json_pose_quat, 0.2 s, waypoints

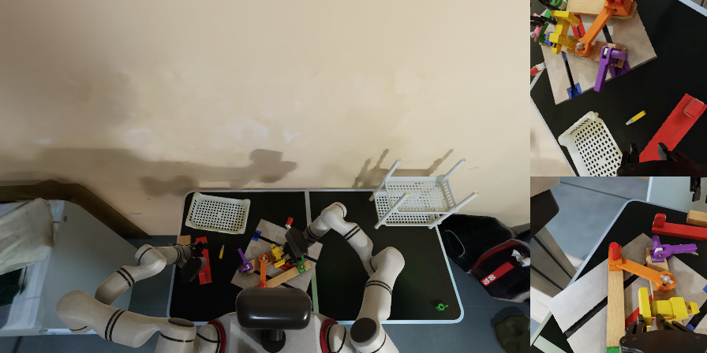R 295 -62 143, -24 45 -86, 89 45 -1, 21. L 322 268 151, 32 -30 -90, -64 63 -44, 34. Camera -12 21 1329, 50 0 -87, 0 -100 0
{"right": {"position": [0.295, -0.062, 0.143], "rotation": [0.225, -0.509, -0.820, -0.132], "gripper": 0.021}, "left": {"position": [0.322, 0.268, 0.151], "rotation": [0.093, -0.378, 0.898, -0.206], "gripper": 0.034}}

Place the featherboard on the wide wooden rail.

{"right": {"position": [0.296, -0.066, 0.150], "rotation": [0.226, -0.507, -0.821, -0.129]}}
